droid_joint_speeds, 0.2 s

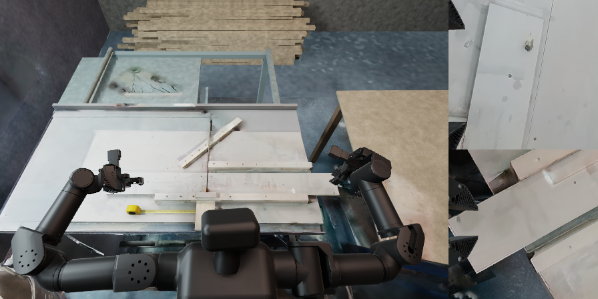R joints -15 -78 5 -98 0 39 87, 438 -509 161, 14 16 -98, 88 -48 5, 35. L joints -107 93 -99 -109 146 59 61, 389 446 165, 34 7 -94, 20 -98 0, 108. Camera -108 4 1191, 56 0 -83, 1 -100 0

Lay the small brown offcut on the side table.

[-1.11, 0.46, 0.94, -0.25, 0.68, -0.25, 0.69, 0.74, 0.00, 0.00, 0.00, 0.00, 0.00, 0.00, 0.00, 0.00]
